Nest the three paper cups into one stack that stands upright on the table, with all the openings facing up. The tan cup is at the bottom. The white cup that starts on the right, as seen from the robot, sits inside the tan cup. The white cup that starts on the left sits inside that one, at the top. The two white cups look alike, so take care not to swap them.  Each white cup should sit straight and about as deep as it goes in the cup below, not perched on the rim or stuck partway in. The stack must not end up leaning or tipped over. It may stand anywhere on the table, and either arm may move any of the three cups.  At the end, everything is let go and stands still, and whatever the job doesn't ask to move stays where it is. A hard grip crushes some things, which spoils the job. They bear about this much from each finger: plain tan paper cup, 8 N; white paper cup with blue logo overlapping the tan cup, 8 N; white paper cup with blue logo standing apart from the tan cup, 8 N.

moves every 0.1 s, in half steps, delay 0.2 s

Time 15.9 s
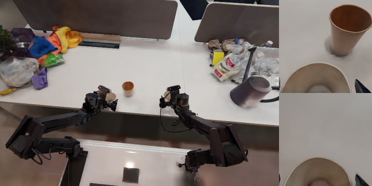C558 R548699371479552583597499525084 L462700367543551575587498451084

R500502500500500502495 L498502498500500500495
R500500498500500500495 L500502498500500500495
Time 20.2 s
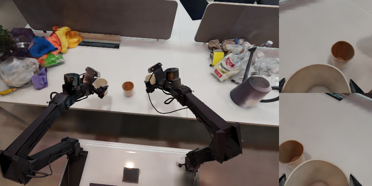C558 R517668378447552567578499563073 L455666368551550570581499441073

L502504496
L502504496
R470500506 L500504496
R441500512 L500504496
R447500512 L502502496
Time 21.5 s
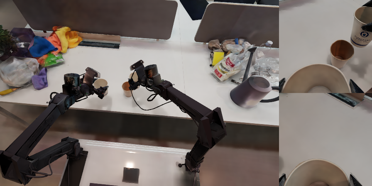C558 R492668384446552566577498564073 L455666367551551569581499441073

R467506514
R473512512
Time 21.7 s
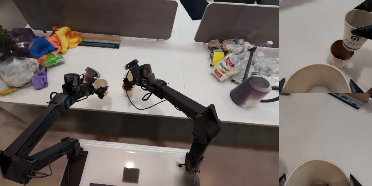C558 R487669384445552565576499565073 L455666367551551569581499441073

R480516505
R492520507
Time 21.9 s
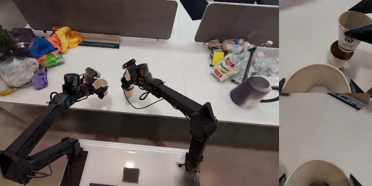C558 R484670385445553565576499565073 L455666367551551569581499441073

R495522508
R500538506
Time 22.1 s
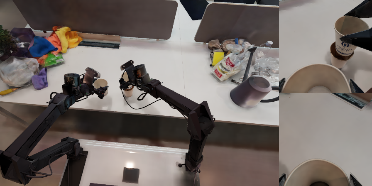C558 R483672385446553565576499565073 L455666367551551569581499441073

R502552504
R502554504
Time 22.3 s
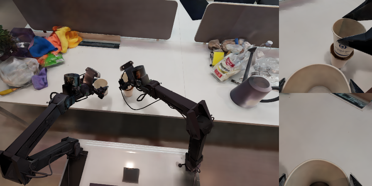C558 R482675385446552565576499564073 L455666367551551569581499441073

R502546504
R502536504
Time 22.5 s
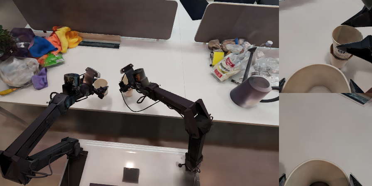C558 R482681385446553565576499565073 L455666367551551569581499441073

R502518506
R502514506
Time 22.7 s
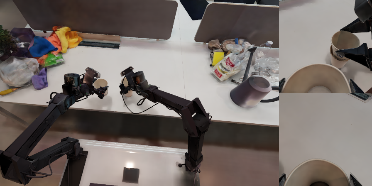C558 R482685385446553565576499564073 L455666367551551569581499441073

R504516504
R504522504
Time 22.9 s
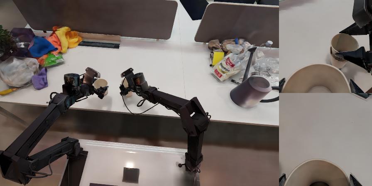C558 R482687385446552566576499564073 L455666367551551569581499441073

R504520504
R504514504
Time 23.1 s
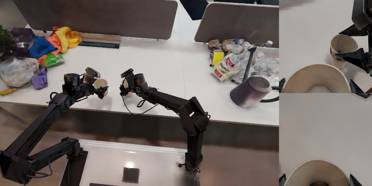C558 R482689385446553565576499564073 L455666367551551569581499441073

R504514504
R504516504
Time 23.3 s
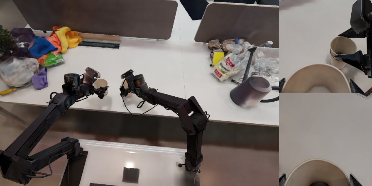C558 R482690385446552566576499564073 L455666367551551569581499441073

R504512504
R504506504
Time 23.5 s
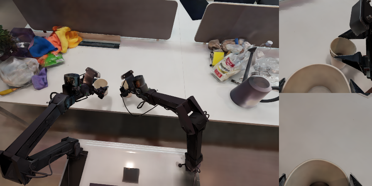C558 R482692385446552566576499564073 L455666367551551569581499441073

R504500504
R506502502
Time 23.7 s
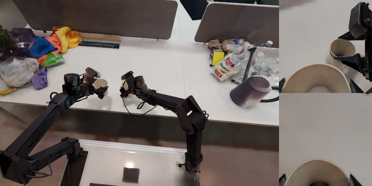C558 R482692385446552566576499564073 L455666367551551569581499441073

R506502502
R504500504
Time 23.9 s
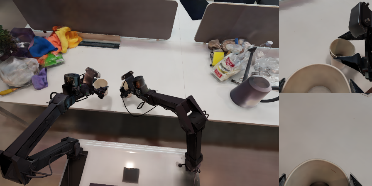C558 R482692385446552566577499564073 L455666367551551569581499441073

R504498504
R504498504
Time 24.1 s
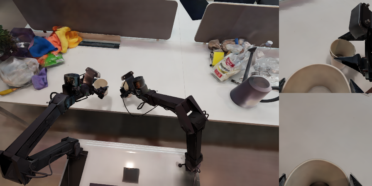C558 R482693385446552566577499564073 L455666367551551569581499441073

R504498504
R504498504
R504498504
R504498504
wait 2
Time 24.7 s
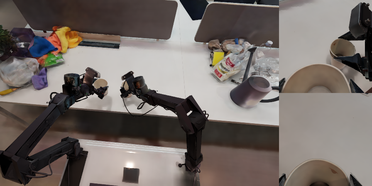C558 R483693385446552566577499564073 L455666367551551569581499441073

hold
hold
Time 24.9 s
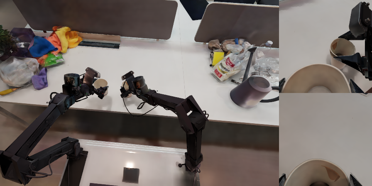C558 R483693386446552566577499563073 L455666367551551569581499441073

R500500500500500500515
R500498498500500500515
R507486489500500500510
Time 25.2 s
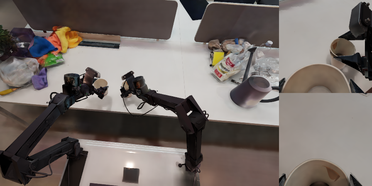C558 R483693386446552566577499563077 L455666367551551569581499441073

R515476483
R532458472
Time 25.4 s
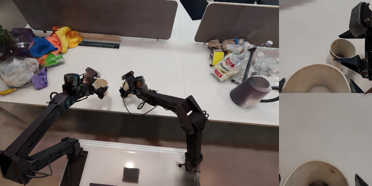C558 R483693385446552566577499563087 L455666367551551569581499441073

R548452463
R562462468
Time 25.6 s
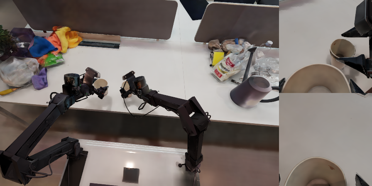C558 R485688383446551567578499563087 L455666367551551569581499441073

R568478475
R565492479
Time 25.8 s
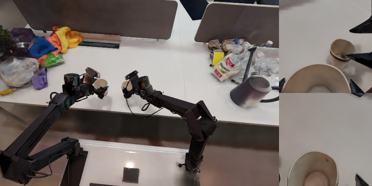C558 R491683380447550568578499562087 L455666367551551569581499441073

R565492481
R567488483
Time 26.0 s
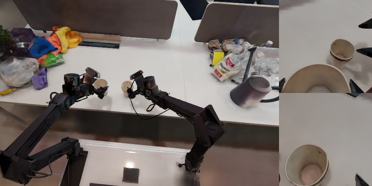C558 R499682379447551568579499562087 L455666367551551569581499441073

R563490482
R553494484
